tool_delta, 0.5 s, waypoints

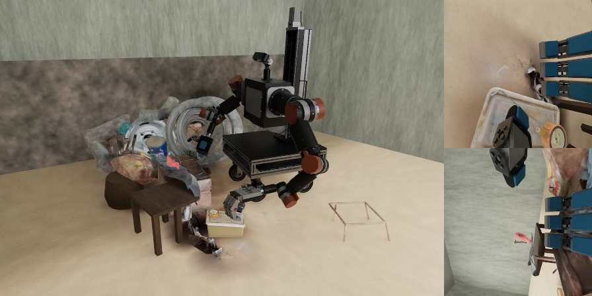R -227 685 1938, -51 -46 -73, -18 -77 61, 50, tips -99 -60 140, -108 -124 141, -81 -140 137, -55 -156 134. L 79 871 1361, -5 99 -14, -57 -14 -81, 38, tips -100 65 136, -100 117 136, -72 129 133, -44 141 127. Camera 1035, 0 34 94, 100 0 0

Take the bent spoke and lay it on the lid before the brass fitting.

R500500500500500500505t500500500i500500500m500501500r500501500 L514512466500500500517t499496502i493511504m494511505r494511506
